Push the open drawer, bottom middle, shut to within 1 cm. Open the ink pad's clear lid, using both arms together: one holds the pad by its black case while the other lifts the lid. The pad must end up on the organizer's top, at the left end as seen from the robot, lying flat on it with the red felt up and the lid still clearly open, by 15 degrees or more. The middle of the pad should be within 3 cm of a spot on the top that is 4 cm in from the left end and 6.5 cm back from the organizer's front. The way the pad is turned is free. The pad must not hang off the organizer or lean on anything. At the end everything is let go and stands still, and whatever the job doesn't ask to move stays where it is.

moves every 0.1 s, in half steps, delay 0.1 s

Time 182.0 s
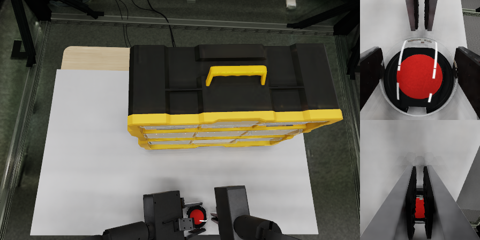C574 R532668228486599499510500400005e602604199 L523670228576564509511501401059e411620179

hold
hold
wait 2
R497502500
R496502499
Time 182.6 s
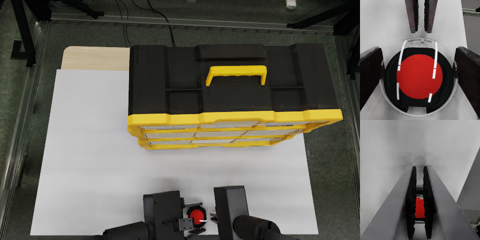C574 R532668228486599498509500400005e601604199 L523670228576564509511501401059e411620179

R496500499
R496500499
R496500499
R497500500
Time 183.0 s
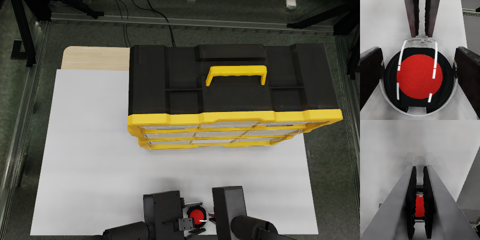C574 R531668228486599498510500400005e600604200 L523670228576564509511501401059e411620179

R496500502
R494500501
hold
R497500500
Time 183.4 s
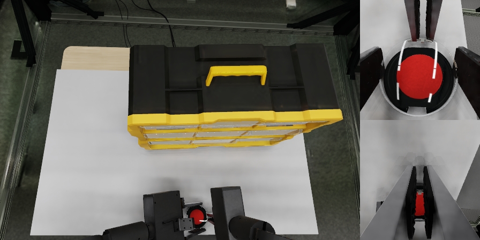C574 R530668228486599498509499400005e600604200 L523670228576564509511501401059e411620179

R496500499
R500500500
R500500500
hold
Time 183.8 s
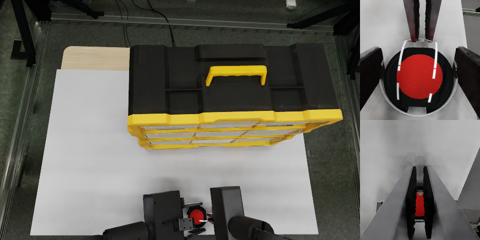C574 R530668228487599498509499400005e599604200 L523670228576564509511501401059e411620179

hold
R496494499
R491490498
R490486500
R488484498
R486482499
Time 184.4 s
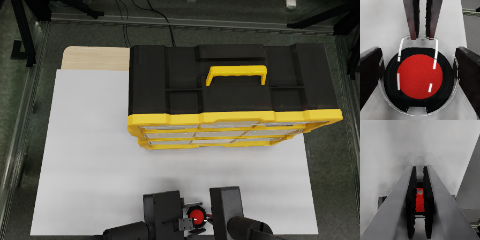C574 R529666228488599498509499400005e598604201 L523670228576564509511500401059e411620179

R486482499
R484482497
R484484497
R481484498
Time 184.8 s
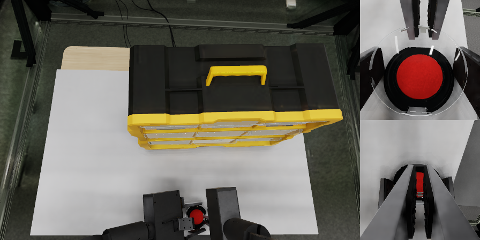C574 R526662227487599498509499400004e595602202 L523670228576564509511500401059e411620179

R481484498
R498482499
R516480503
R537466504
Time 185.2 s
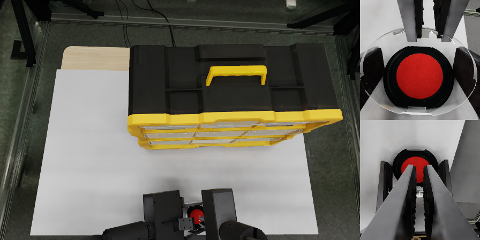C574 R524658227486599498510500400004e595601204 L523670228576564509511501401059e411620179

R553454504
R572446499501500498540
R587442490501500498540
R591440489500502500540
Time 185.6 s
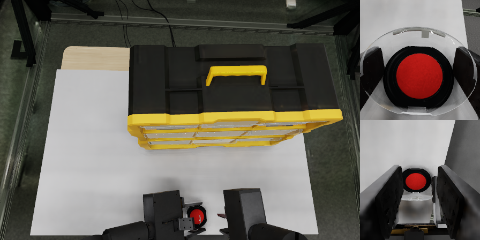C574 R539647226487599499510500401044e604599204 L523670228576564509511501401059e411620179

R590438490500502500540
R551466494498500499522
R511494499
hold
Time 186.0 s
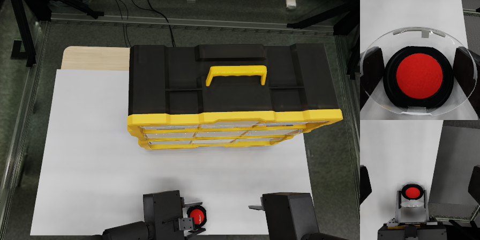C574 R551639225487599498509499400084e613597203 L523670228576564509511501401059e411620179

hold
hold
L499486502
L499470502
L490438512
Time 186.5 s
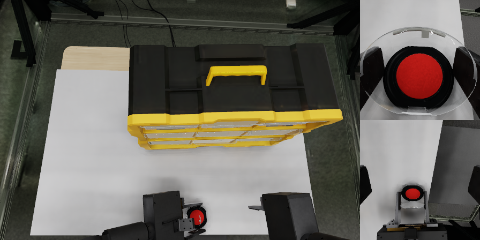C574 R551639225487599498509499400084e613597203 L523667228577564509511500401059e410619180

L480410525
L477400532
L477402532
L478400531
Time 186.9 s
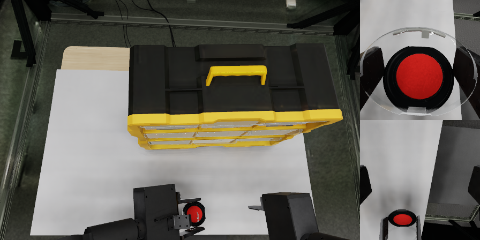C574 R551639225487599498509499400084e613597203 L518646234576564508511501401059e409616187

L478398531
L481398531
L485396529e492452568
L486396527e488442572
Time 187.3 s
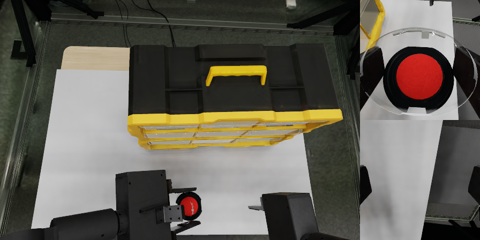C574 R551639225487599498509499400084e613597203 L514624240577564509511500401059e409609198

L485394532
L487394528
L487394528
L485398534e480414566
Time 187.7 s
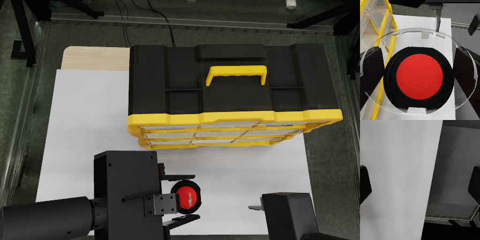C574 R551639225487599498509499400084e613597203 L511605245576564509511500401059e409597209

L485400542e470402566
L483404553
L483408556
L491448531
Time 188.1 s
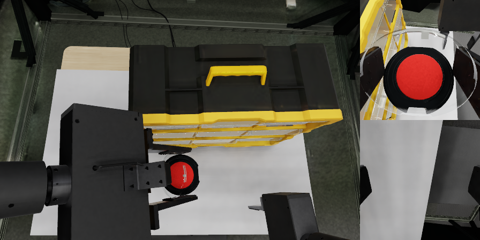C574 R551639225487599498509499400084e613597203 L507581257576564509511500401059e406579221

L498484506e490478510
L500500500e488490506
hold
hold
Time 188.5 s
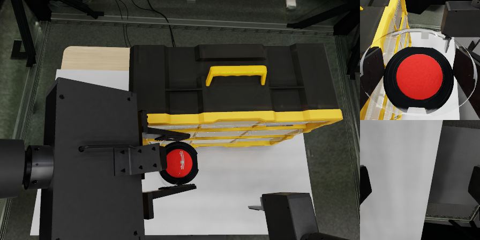C574 R551639225487599498509499400084e613597203 L507579258577564509510501401059e405574223

hold
L494504521500498500500e496496502
L475518572500490500500e488490503
L449532621500482500500e479486507
L429540640500480500500e475482506
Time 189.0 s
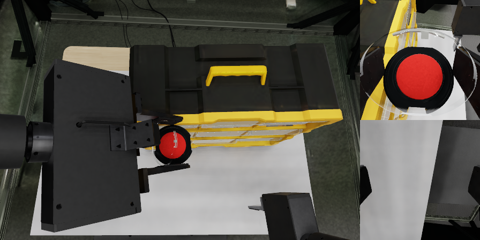C574 R551639225487599498509499400084e613597203 L503582268576564512515500401059e404573223

L427536626500482500500e478480505
L449524580498486499500e486486504
L479510529500494500500e493496502
L496500505
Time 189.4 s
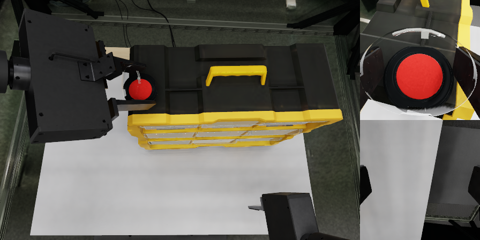C574 R551639225487599498509499400084e613597203 L490589290574564521527500404059e400570224

hold
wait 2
L500502503
L502502504
L503502503
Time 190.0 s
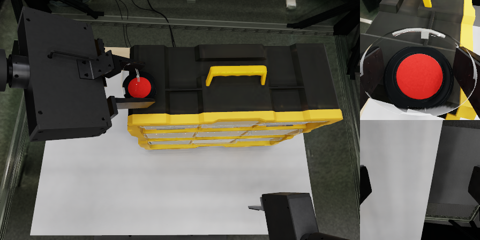C574 R551639225487599498509499400084e613597203 L490589291574564521527501404059e400570224

L503502503
L503502503
L503502503
L502502501
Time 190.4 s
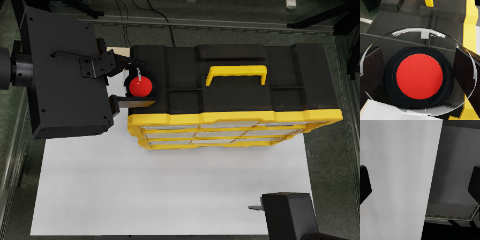C574 R551639225487599498509499400084e613597203 L491590291574564521527501404059e400569224

L500504500
L500504500e490494502
L499504502e490492502
L500504500
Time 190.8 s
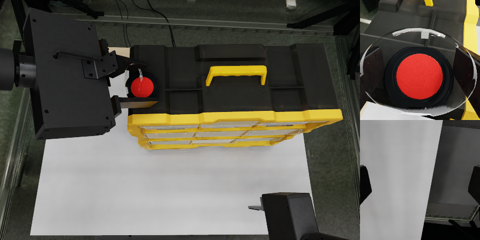C574 R551639225487599498509499400084e613597203 L491590291574564521527501404059e399569224

L500504500
L500506500
L500506500
L500504500
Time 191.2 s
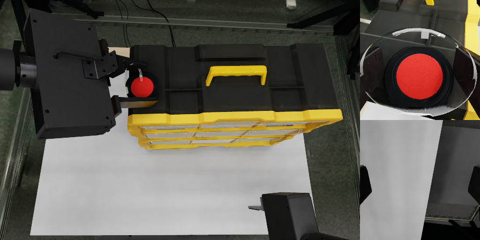C574 R551639225487599498509499400084e613597203 L491591291574564521527501404059e399569224

L500504500
L500506500
L500506500
L500504500
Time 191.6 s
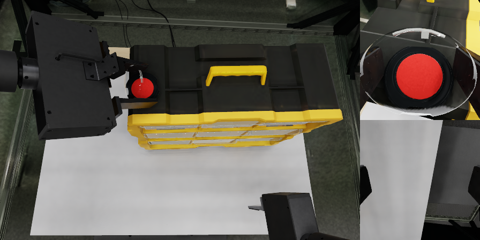C574 R551639225487599498509499400084e613597203 L491592291574564521527501404059e399570224

L500500500
hold
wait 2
L500500500500500500520
L500500500498500499520
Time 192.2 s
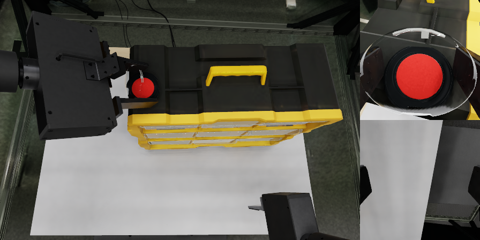C574 R551639225487599498509499400084e613597203 L492592291574564521527501404073e398570224

L487486497498500499506
L472470493
L456452488
L443440485
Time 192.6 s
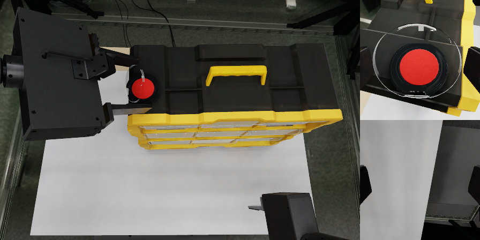C574 R551639225487599498509499400084e613597203 L487588290574564521526500404079e396569224

L442438486
L444442486
L469468493
L493492499
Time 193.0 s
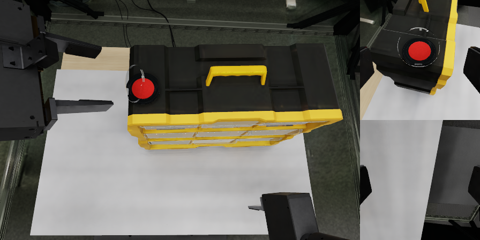C574 R551639225487599498509499400084e613597203 L475575287574563521527501404079e388565225

hold
hold
hold
hold
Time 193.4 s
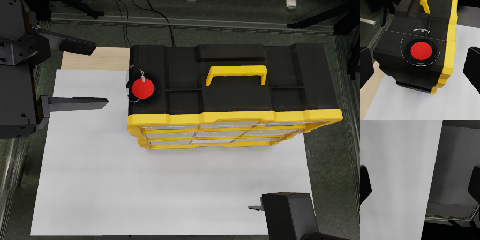C574 R551639225487599498509499400084e613597203 L475575287574564521527501404079e388564225

hold
hold
hold
hold
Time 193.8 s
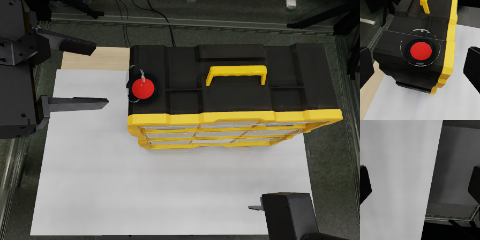C574 R551639225487599498509499400084e613597203 L475575287574563521527501404079e388564225

hold
hold
hold
hold
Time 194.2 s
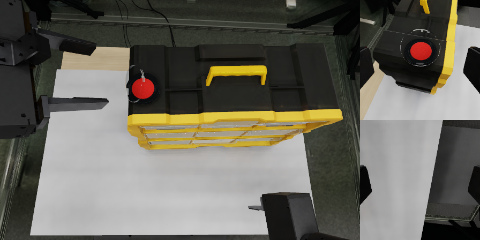C574 R551639225487599498509499400084e613597203 L475575287574563521527501404079e388564225

done
